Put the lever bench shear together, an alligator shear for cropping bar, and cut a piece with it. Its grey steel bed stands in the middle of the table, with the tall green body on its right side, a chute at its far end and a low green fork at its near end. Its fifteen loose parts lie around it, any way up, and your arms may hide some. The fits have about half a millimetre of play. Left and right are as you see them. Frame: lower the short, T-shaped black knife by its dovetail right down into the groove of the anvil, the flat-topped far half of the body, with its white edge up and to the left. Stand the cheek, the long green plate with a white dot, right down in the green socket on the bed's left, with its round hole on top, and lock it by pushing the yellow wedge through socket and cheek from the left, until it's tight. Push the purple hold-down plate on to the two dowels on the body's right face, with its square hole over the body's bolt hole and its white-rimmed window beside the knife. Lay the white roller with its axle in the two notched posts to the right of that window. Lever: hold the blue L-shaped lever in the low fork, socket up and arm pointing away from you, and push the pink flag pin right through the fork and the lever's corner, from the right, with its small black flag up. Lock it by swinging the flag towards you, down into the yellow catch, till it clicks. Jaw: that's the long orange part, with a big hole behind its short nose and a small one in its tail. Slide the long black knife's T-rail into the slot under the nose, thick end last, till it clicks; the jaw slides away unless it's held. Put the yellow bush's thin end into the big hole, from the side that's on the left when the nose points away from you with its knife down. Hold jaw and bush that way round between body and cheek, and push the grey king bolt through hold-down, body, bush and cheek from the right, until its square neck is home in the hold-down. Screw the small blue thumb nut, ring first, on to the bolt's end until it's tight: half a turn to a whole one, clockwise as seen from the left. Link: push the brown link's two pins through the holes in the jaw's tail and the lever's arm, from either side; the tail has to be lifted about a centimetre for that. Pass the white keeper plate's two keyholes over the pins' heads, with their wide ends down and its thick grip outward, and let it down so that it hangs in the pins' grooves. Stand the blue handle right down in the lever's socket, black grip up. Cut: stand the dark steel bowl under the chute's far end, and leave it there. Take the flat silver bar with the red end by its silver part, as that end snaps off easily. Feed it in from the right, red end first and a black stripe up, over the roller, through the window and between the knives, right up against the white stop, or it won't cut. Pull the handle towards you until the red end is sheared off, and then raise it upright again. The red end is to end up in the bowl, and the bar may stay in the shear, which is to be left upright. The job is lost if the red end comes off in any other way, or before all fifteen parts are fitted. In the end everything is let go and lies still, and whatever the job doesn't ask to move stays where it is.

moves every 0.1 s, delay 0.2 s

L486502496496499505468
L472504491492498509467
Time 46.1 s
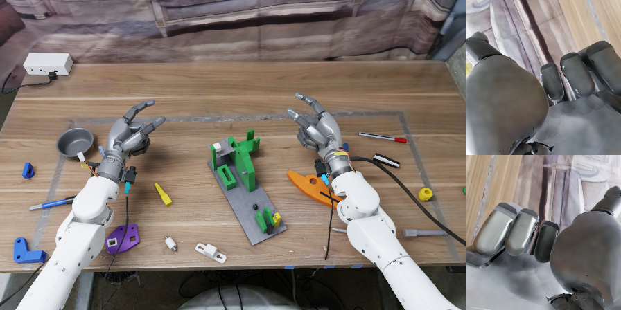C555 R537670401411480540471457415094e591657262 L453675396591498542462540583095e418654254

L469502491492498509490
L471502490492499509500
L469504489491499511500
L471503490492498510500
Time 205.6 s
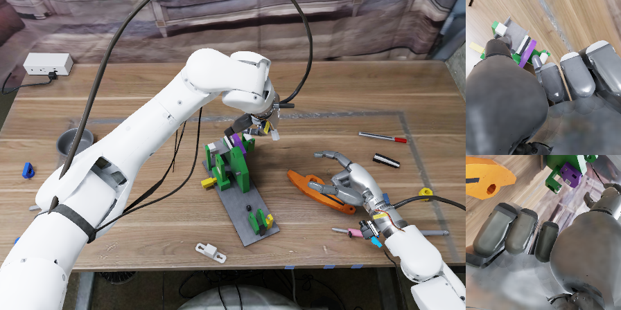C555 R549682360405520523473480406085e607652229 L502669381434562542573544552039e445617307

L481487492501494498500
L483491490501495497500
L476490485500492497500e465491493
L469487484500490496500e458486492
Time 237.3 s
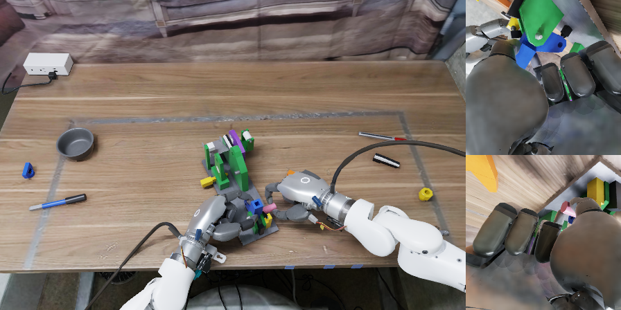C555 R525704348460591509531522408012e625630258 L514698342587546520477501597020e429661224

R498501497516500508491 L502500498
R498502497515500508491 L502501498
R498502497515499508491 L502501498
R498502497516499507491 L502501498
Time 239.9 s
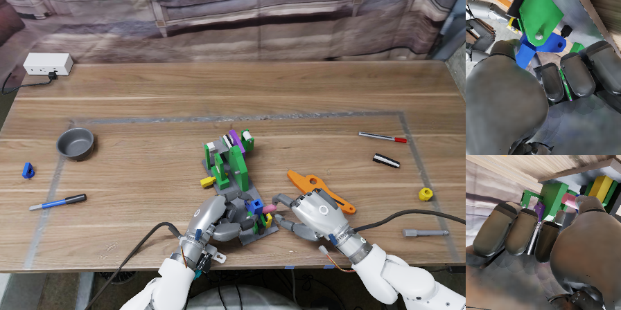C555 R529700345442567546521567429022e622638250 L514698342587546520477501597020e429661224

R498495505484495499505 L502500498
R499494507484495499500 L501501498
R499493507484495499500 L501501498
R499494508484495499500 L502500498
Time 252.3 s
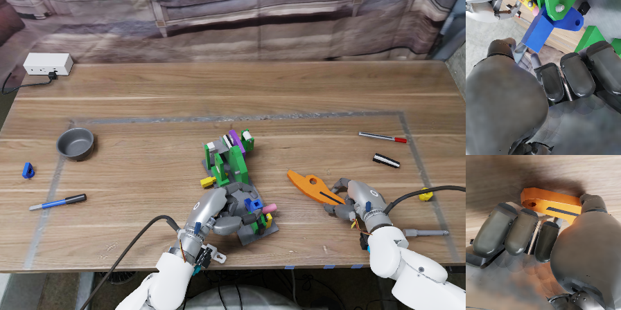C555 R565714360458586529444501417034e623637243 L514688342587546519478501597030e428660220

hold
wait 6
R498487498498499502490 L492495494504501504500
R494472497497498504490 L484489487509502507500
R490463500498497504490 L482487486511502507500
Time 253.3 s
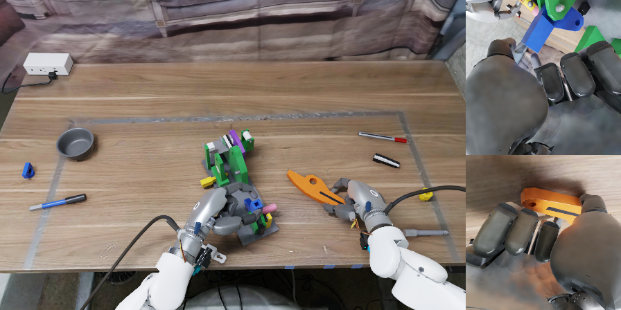C555 R565714359458587528444500417034e624636243 L514688341586547519478500598030e427659220

R482463499497495508490 L483486486512501508500
R476466496494494512490 L484484486514502509500
R483475499496495508490 L490488490509502506500
R483475500496495508490 L492488493509501507500
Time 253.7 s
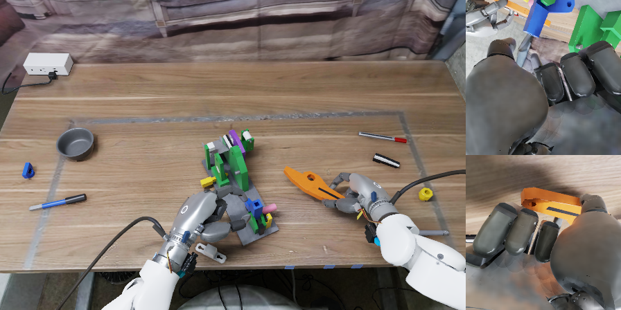C555 R561704357450584518448488415034e628629244 L507682336581553526481482597030e420655216

R477473495493494511490 L492484492513501509500
R482476499497495508490e500499499 L494488494509501506500
R483475500497495508490e499502499 L497488496509502507500
R477473494492494512490 L498484496514502510500
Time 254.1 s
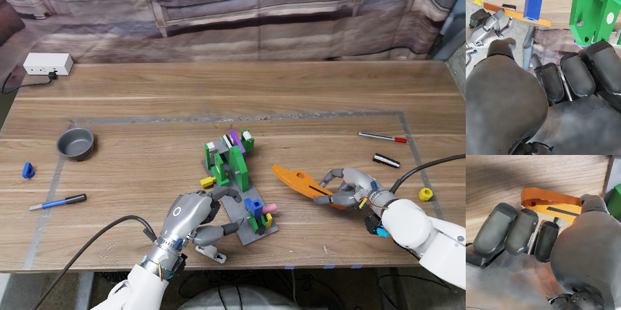C555 R554695355439579506457473414034e630625246 L504677333575558533486466593030e415652214

R474466496492493513490 L500479500516502510500
R475464499494493513490 L504481502515502510500
R485476502497495508490 L503487503509502506500
R485477501497495508490 L507485505510502506500
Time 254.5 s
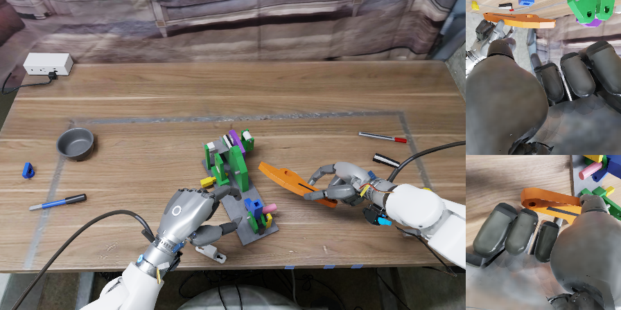C555 R545686351427568491470456416034e630625247 L504671331567562541495448585030e412650214

R478472496493494512490e495508509 L511482508514502509500
R474468496492493513490e494510512 L516478511516502509500
R479470499494494511490 L517480512514502508500
R484477501497496508490 L515484509510502506500
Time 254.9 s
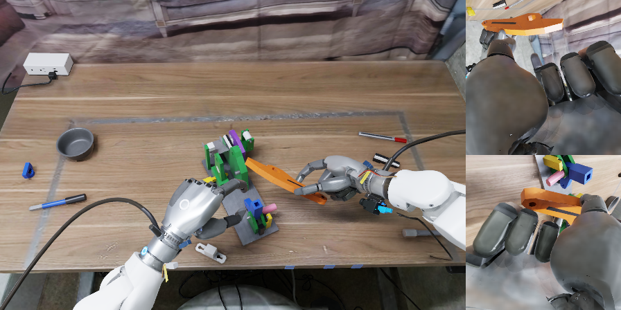C555 R537678348420555478484443419034e629626250 L507665334560562550504435576030e411650218

R492488501499498504490 L514491510507501504500
R497495501 L514496511505501502500
R499498501 L513499511503500502500
R498498501 L511500509503500502500
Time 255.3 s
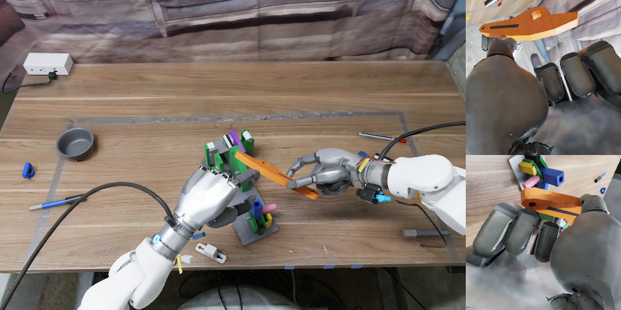C555 R532671347416546471492438422034e628627253 L511661337556561557512426567030e413652223

R498497501 L509499507
R498496501 L507500506502501501500
R499497500 L507500505
R499498500 L507500505502500501500
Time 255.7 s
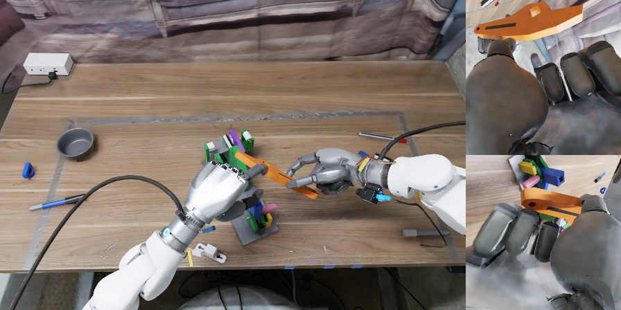C555 R532671348416546471493438422034e628627253 L515661341554560559514424564030e416655227

L507499505502500501500
L505499504
L503499503
L502500502
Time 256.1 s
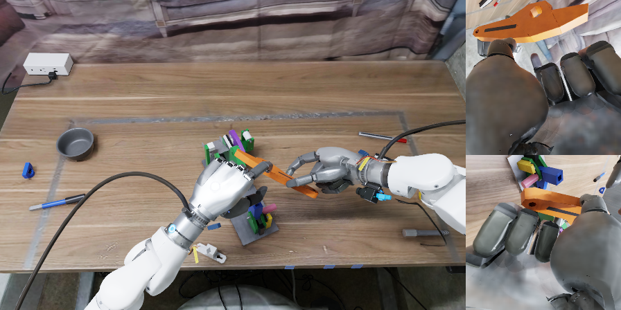C555 R532670348416546471493438422034e628627253 L518661343554559560515423562030e417656229

hold
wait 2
L505505505
L508508508
L509508508
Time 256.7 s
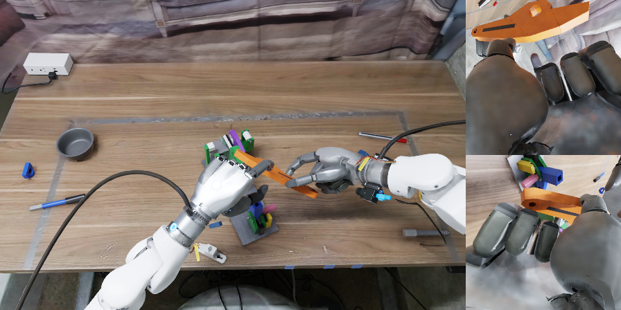C555 R532670348416546471493438422034e628627253 L518661343554559560515423562030e417656230

L508506506
L506505505
L505504504
L504502503500501500500
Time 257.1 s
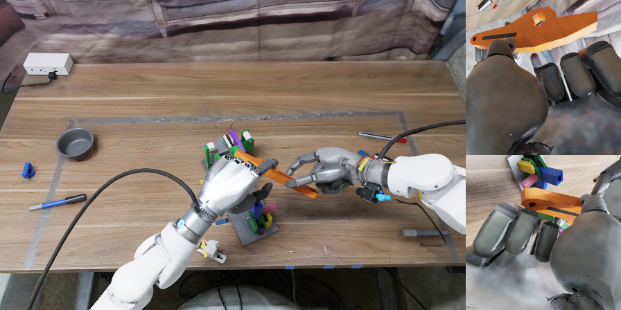C555 R532670348416546471493438422034e628627253 L521664347553559560515423562030e420658233

L504502503
L504503504
L505503504
L503502502500500500469
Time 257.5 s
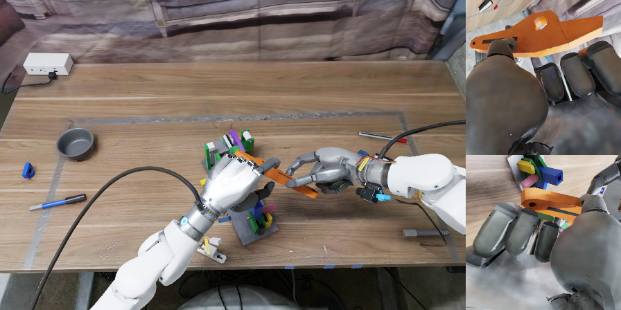C555 R532670348416546471493438422034e628627253 L522665348554559560516423562030e422658235

L502500501500500500469
L501499500500500500489
L500499500501500500489
L500499500501500500489
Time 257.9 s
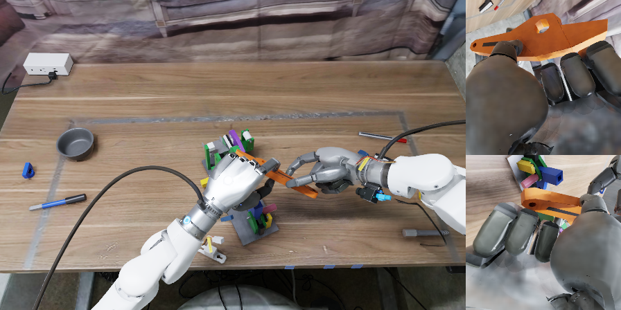C555 R532670348416546471493438422034e628627253 L523666349554560560516423562014e423659236

hold
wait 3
R500500500500500500525
R500500500500500500525
R500500500500500500520
